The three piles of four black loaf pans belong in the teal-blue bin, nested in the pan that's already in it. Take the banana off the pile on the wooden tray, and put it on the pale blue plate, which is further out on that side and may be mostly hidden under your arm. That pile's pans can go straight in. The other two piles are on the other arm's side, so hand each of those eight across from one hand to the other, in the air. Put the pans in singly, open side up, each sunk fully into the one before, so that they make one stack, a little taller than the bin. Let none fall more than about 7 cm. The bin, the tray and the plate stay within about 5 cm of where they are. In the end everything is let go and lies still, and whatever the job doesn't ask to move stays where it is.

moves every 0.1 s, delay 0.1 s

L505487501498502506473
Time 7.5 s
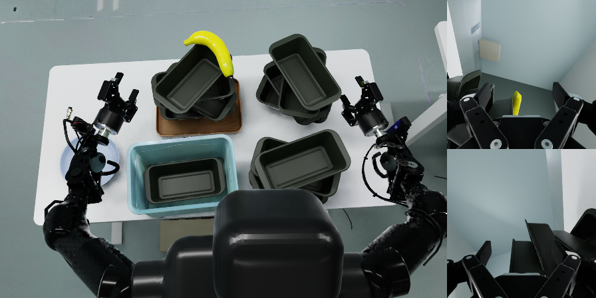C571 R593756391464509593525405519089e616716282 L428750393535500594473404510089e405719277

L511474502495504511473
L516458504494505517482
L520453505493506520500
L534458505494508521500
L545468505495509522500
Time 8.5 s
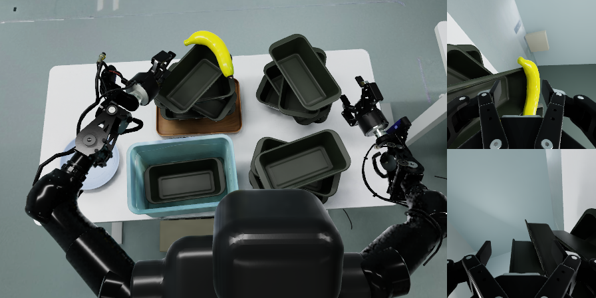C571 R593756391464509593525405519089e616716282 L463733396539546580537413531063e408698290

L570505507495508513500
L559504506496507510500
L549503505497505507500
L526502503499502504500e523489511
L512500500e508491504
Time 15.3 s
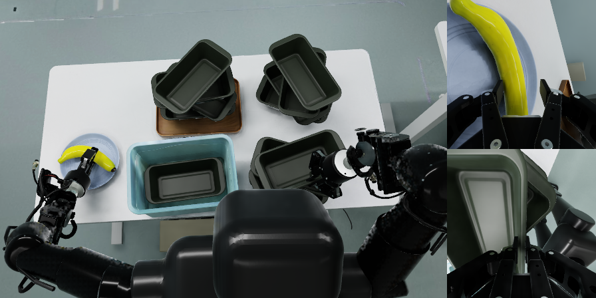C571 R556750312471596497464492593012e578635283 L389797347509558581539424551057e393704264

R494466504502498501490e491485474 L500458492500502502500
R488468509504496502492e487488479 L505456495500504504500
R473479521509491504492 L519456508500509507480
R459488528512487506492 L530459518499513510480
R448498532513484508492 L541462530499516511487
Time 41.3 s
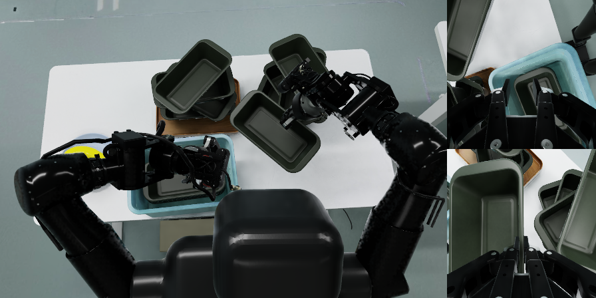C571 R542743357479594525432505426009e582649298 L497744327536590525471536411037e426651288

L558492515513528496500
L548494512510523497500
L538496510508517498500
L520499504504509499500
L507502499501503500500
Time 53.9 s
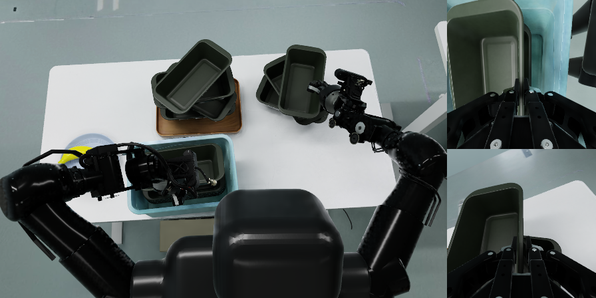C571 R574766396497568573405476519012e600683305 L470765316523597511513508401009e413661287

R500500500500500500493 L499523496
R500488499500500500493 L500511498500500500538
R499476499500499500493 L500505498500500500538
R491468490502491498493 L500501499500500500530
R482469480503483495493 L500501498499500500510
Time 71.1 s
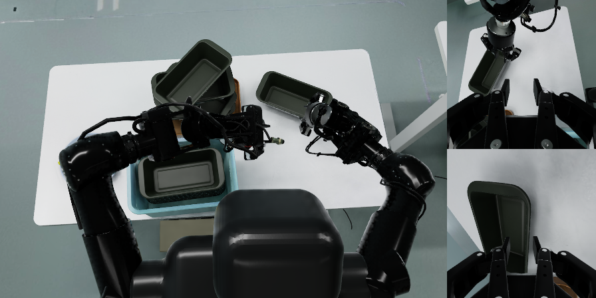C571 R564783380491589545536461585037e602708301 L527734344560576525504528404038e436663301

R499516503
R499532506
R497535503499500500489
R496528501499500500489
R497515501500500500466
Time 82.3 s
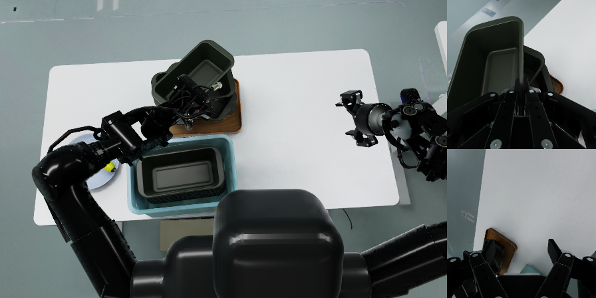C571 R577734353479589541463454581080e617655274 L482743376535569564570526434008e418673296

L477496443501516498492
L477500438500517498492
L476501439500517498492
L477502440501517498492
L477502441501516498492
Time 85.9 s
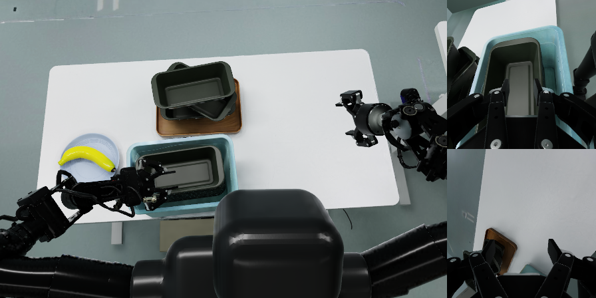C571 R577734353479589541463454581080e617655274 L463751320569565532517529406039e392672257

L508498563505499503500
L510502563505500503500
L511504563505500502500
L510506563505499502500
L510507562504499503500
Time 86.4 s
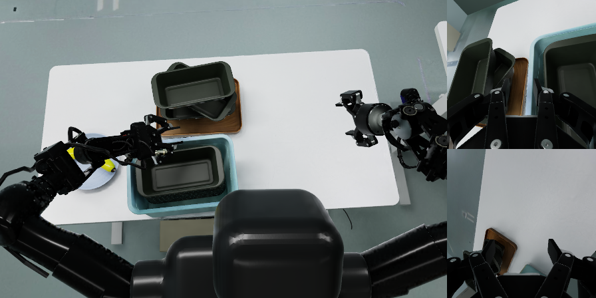C571 R577734353479589541463454581080e617655274 L466749356565563542519541411038e402674281

L510507561504499503500
L510506551504500502500
L509507540502500501500
L506506520
L504504505
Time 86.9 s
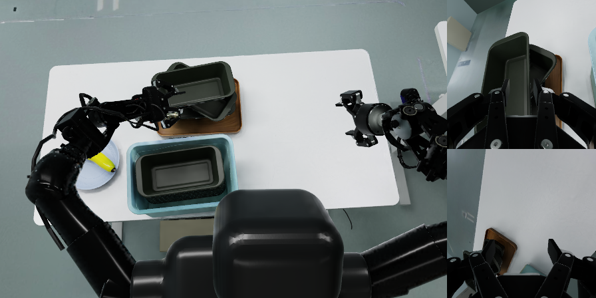C571 R577734353479589541463454581080e617655274 L469750379563562547519546413038e413680295

L501503498
hold
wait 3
L505515503
L509530506
L510533505500500501487
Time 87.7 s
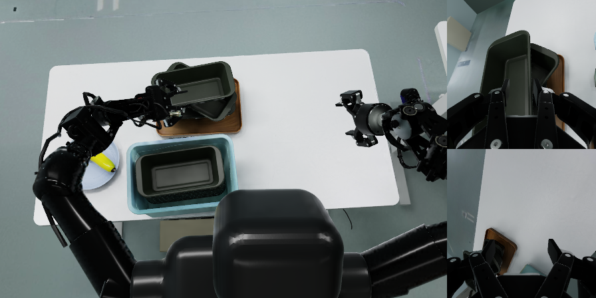C571 R577734353479589541463454581080e617655274 L470754380563562547519546413038e415683297

L508527503500500501487
L505514502500500500466
L501506500500500500472
L500501501500500500485
L500500501500500500492
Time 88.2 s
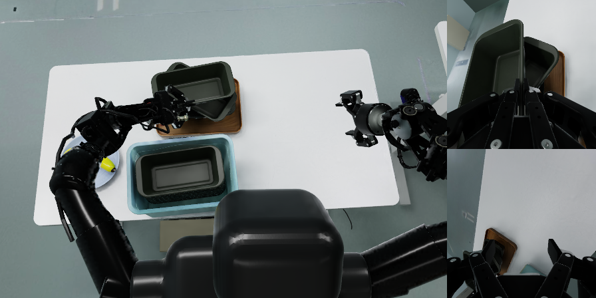C571 R577734353479589541463454581080e617655274 L473763381563562547519546413008e419689300

L499485499500500500492
L498470498500499500492
L493451489498495498492
L488442478496491497492
L483438469495488496492
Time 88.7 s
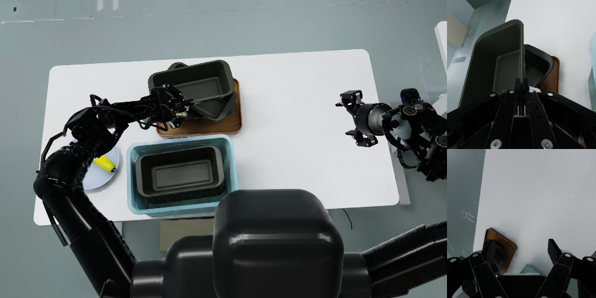C571 R577734353479589541463454581080e617655274 L472752376561564546523541412008e414680295

L480438465495487496492e469457452
L477447459497489496492e469468445
L476453456499491497492
L475473453502496498492
L476487452505500499492
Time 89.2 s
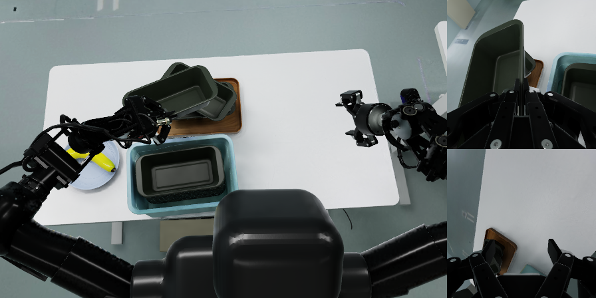C571 R577734353479589541463454581080e617655274 L462730354556566550540532414008e399665271

L484508445504505499492
L494517441504510499492
L505526439501513499492
L510529442500514498492
L511526452500512499492
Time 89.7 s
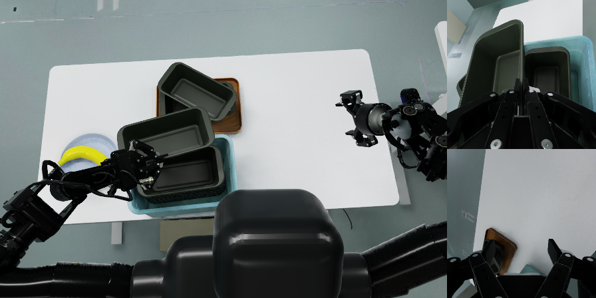C571 R577734353479589541463454581080e617655274 L460737325564563543524537410008e391671248

L509522461499509499492
L505510480500505499492
L501503494
hold
L499499502
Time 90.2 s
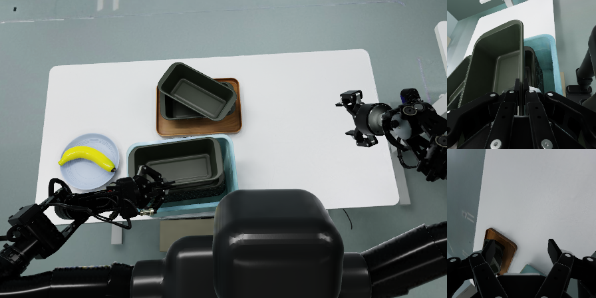C571 R577734353479589541463454581080e617655274 L463744312569563535514536408008e390673244

L499499502
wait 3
L500508501
L500517502502499500492
L500528499
L501533497
L501528496
L501521495
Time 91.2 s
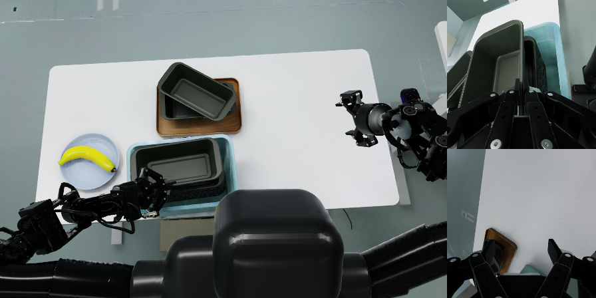C571 R577734353479589541463454581080e617655274 L463754314569561538516539409008e391672252

L501511497499501500538
L500505498499501500538
L500501499500500500530
L500501499500500500511
L500490498
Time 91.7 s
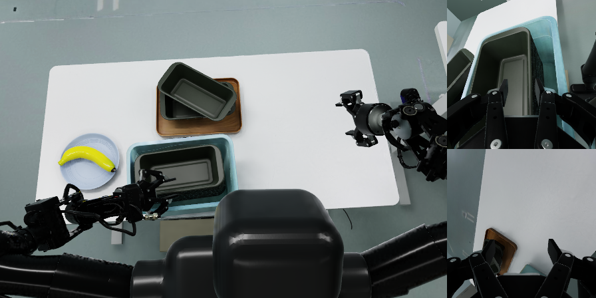C571 R577734353479589541463454581080e617655274 L463758313569561538515539409045e391672255

L500478498
L501468509502501502492
L502465517503501505492
L505470536504504511495
L509477551505506516500
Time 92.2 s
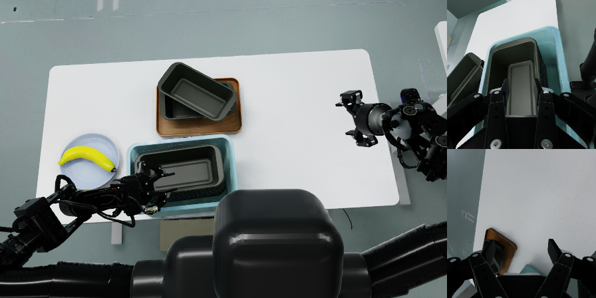C571 R577734353479589541463454581080e617655274 L463747317566566536511539409039e392671252

L512490561506509521500
L514500562506510523500
L514510562505510524500
L515517560504510523500
L514526558504509522500
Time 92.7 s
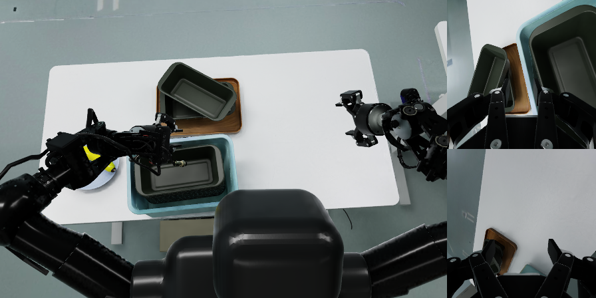C571 R577734353479589541463454581080e617655274 L467744348543582537484547413038e407662280

L513532556504508521500
L513539551503508520500e570514546
L513543548503508519500e573524539
L512536538503507516500
L511530527502505512500
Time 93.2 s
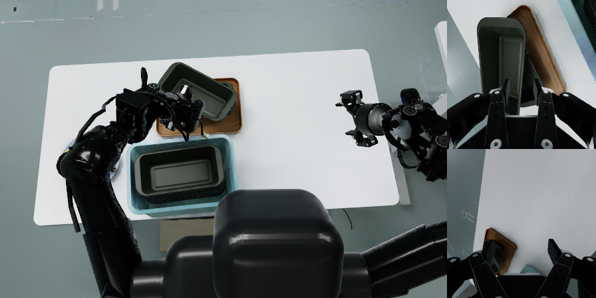C571 R577734353479589541463454581080e617655274 L472760376518590539459543420038e436668302

L505518513500503506500
L504508502
L500502500e506499500
Le505497500
hold
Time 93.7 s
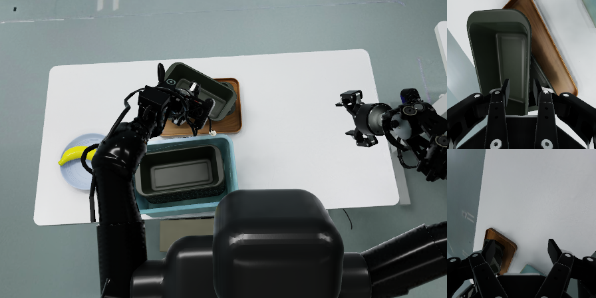C571 R577734353479589541463454581080e617655274 L474766381512591539453540421038e446675307

hold
hold
hold
hold
hold
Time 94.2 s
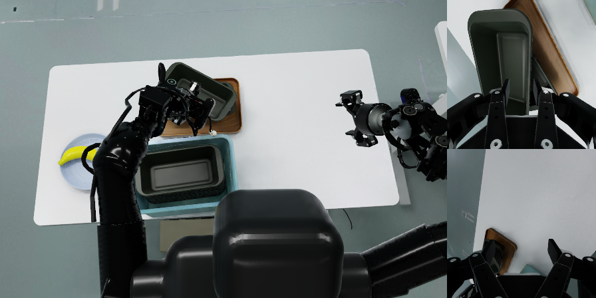C571 R577734353479589541463454581080e617655274 L474766381512591539452540422038e446675307

hold
L501516502
L501532504
L501537501499500500487
L501530500499500500487
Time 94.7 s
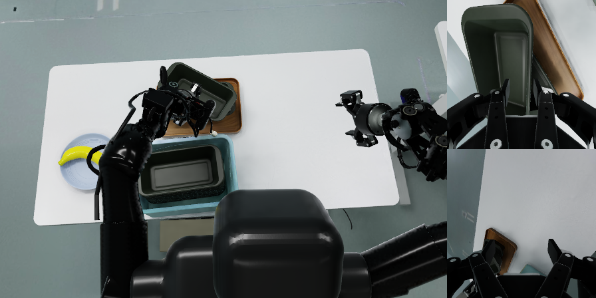C571 R577734353479589541463454581080e617655274 L474774383512591540453541422034e448680308

L500517499500500501466
L500508498500500501472
L500503499499500500485
L499502499499500500492
L499488498499500500492e502486499
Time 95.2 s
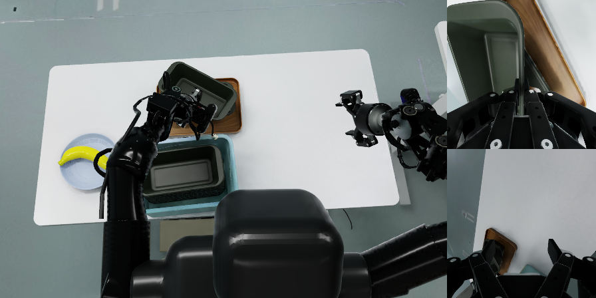C571 R577734353479589541463454581080e617655274 L475778383512591540452541422008e449684308

L499473496499499500492e500473497
L497453490500496499492
L494443482500493497492
L495441472499490495492
L495442466499487495492
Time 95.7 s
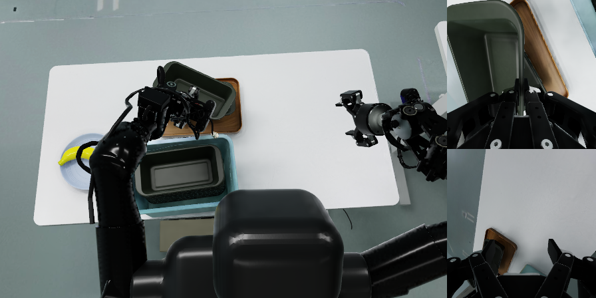C571 R577734353479589541463454581080e617655274 L474762375511592537459538417008e445668304

L501447460500485493492
L506449457501483491492e483452461
L508460450500482493492e487459461
L506468447500482496492
L504484441498485500492
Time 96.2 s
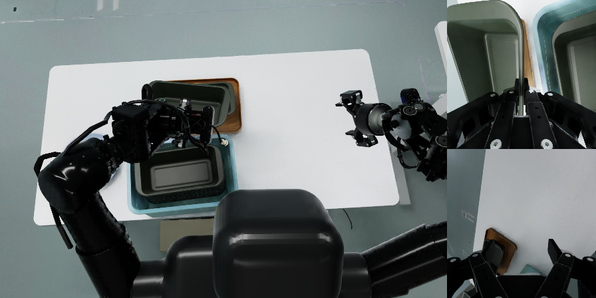C571 R577734353479589541463454581080e617655274 L474741352510592538491539408008e437645288

L499496439496487504492
L497507438494488507492
L495513440494489508492
L495513452495493507492
L496510463496495506492
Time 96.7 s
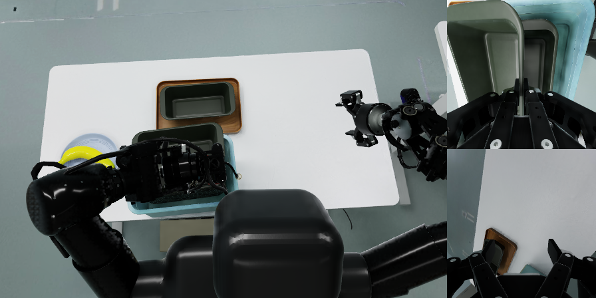C571 R577734353479589541463454581080e617655274 L473743321493595530512530405008e439637279

L499504483499498503492e517494494
L500501496
hold
hold
hold
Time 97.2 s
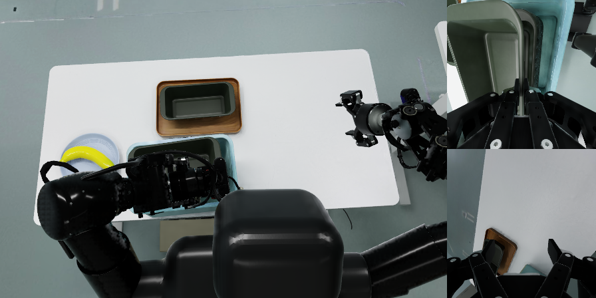C571 R577734353479589541463454581080e617655274 L472744314489596527513529405008e444636278

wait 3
L500510502497500499492
L500521502493501498492
L499526499494500498492
L499524498
L499514497499500500538
L499506497499500501538
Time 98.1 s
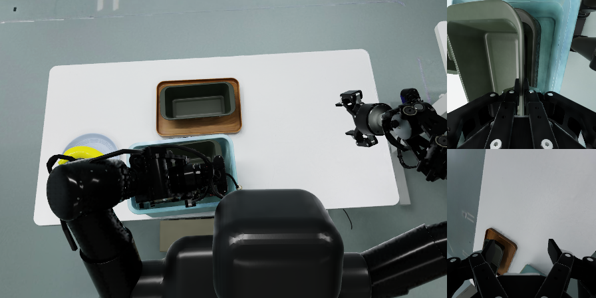C571 R577734353479589541463454581080e617655274 L472754315491597523513524404015e444640284

L500502498499500500530
L500501499499500500511
L500488499e498492489
L499475500e494486480
L498471514502499497492
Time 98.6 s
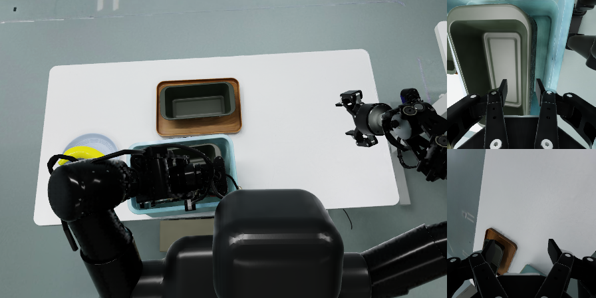C571 R577734353479589541463454581080e617655274 L472750314491597521512522403045e442640283

L496475525503499494492
L491484541502498489495
L488490553502498486500
L488501559503498485500
L491509560503500486500
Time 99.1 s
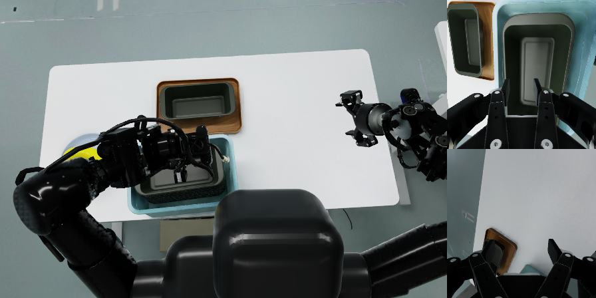C571 R577734353479589541463454581080e617655274 L469742333506596526515525404038e432642281

L494519558503501489500
L497524557504502491500
L502531552504504492500
L505535551505505493500
L507542546506506494500
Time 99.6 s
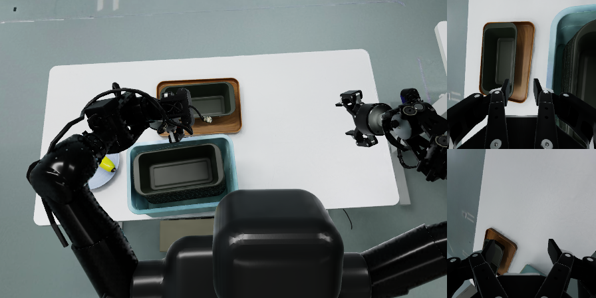C571 R577734353479589541463454581080e617655274 L468752367527590535515532407038e430659295

L509547542506506493500
L510554528506506493500
L511557516507506494500
L511552506506505495500
L510544502504504496500
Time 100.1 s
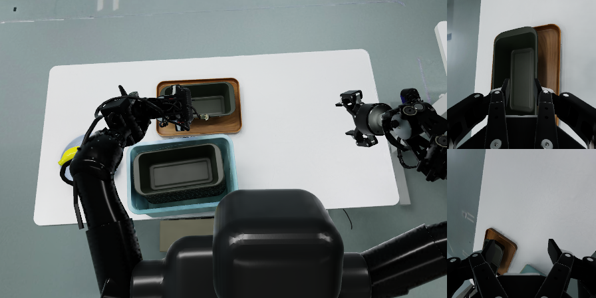C571 R577734353479589541463454581080e617655274 L473772381540581544509544411038e433680305

L506526499502502498500
L502511497
L501502499
hold
hold
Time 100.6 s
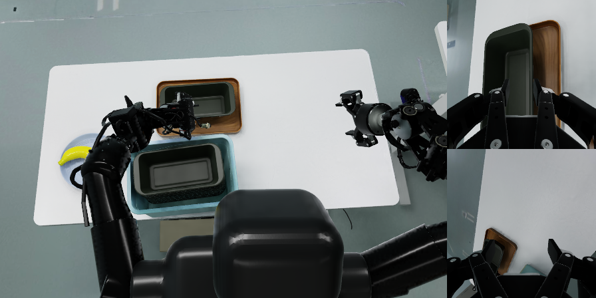C571 R577734353479589541463454581080e617655274 L475780382543578545508546412038e435689306

L500502498
hold
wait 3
L503516503
L506532505
L508535501498501499487
